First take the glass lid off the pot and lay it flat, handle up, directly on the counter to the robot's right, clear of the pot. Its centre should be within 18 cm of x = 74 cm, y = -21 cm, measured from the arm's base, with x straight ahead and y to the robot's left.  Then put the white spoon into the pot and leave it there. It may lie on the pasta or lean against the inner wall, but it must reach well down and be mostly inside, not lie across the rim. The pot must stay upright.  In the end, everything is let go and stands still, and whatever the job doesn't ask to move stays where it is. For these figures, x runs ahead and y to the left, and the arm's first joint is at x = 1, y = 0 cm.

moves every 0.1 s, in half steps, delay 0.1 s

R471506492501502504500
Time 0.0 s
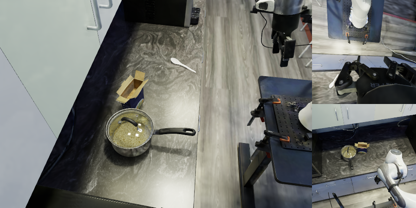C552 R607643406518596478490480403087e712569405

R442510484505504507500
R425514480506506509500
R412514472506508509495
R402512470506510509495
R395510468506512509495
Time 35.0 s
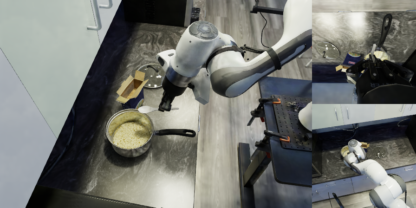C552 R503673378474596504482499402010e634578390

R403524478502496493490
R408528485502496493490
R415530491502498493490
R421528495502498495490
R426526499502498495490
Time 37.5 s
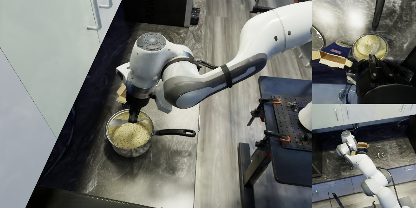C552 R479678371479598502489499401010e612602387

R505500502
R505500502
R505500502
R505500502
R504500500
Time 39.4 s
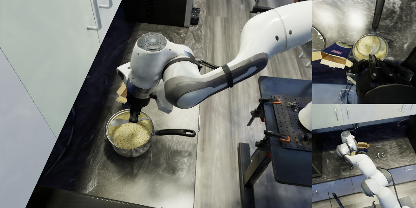C552 R480679371480598502488500401010e612602387

R494568500
R488578498
R483576496
R483572496
R481562495
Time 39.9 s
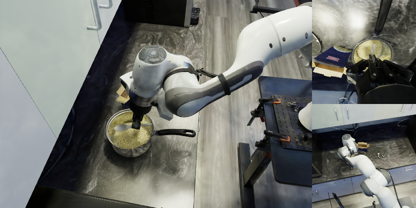C552 R482691372481598503488501401010e611603386

R481552495
R481542495
R481536497
R481532497
R481530497
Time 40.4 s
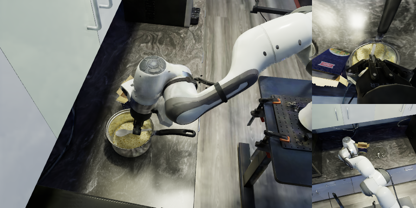C552 R482698372481598503488501401010e610606386

R481530497
R483534496
R485536495
R485534495
R485526495
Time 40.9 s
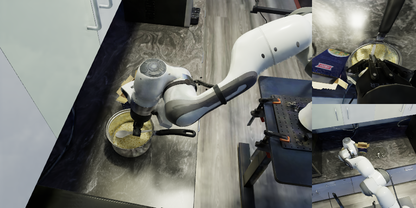C552 R482700372481598503489501401010e610606386

R483518496
R483512496
R483512496
R483510496
R486508497
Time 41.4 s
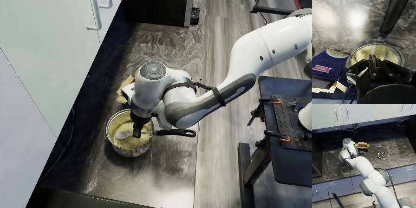C552 R481702372480598503488501401010e609607385

R488504498
R491500499
R494498500
R496498500
hold
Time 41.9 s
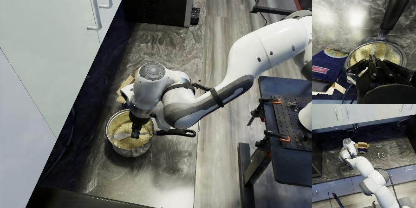C552 R479703372479598502488500401010e609609386

hold
hold
R504500500
R504500500
R504500500
R504500500
R504500500
R504500500
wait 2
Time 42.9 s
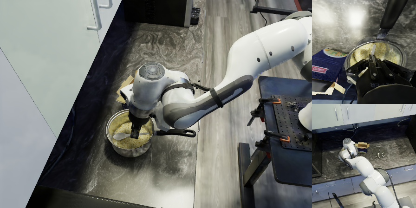C552 R479703371479598502488500401010e608609386

hold
hold
R502498499499500498522
R502496499499500498522
R500496500499500498522
R498496501500500500512
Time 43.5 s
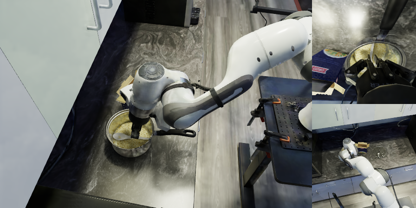C552 R480702371480598502488500401029e608609386

hold
R499498503
R501460502
R503422501
R505390502
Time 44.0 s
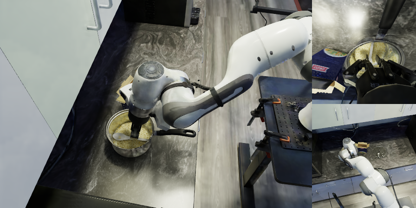C552 R479699371480598502488499401032e609608386

R510370505
R513364506502500499540
R514368509504500499540
R513412510504500499540
R509454512504500500540
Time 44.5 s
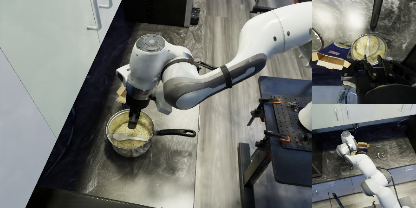C552 R480675370480598500489497401055e612602387

R505488513504500500533
R503504514506502500523
R503506514506502500513
R503506512
R502506510
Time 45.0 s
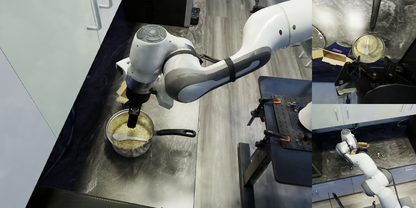C552 R481673370480598500489498401087e613600388

R503504507
R501502504
hold
hold
R500498496
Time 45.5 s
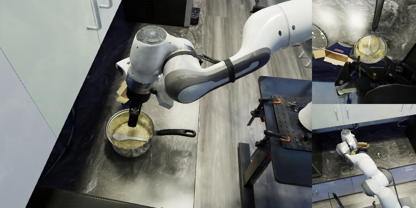C552 R481674372481598502489500401087e613600387

R499498496
hold
hold
hold
hold
